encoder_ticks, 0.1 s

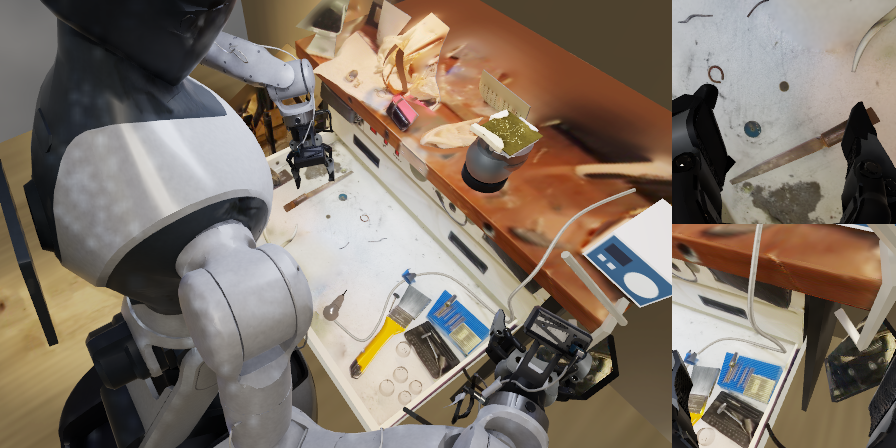R joints -95 -70 148 -118 -14 -47 72, 359 -445 323, 89 37 -27, 37 -93 -3, 121. L joints 27 -31 -13 -111 68 -57 -15, 311 128 149, -9 -52 -85, -87 46 -19, 75. Camera -25 -457 933, 32 47 -82, 83 -56 0
967,1253,3731,709,1887,1517,2872,121,2351,1699,1903,783,2819,1400,1882,75

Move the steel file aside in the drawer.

967,1253,3731,709,1887,1517,2872,121,2105,1639,2222,810,3226,1398,2172,52
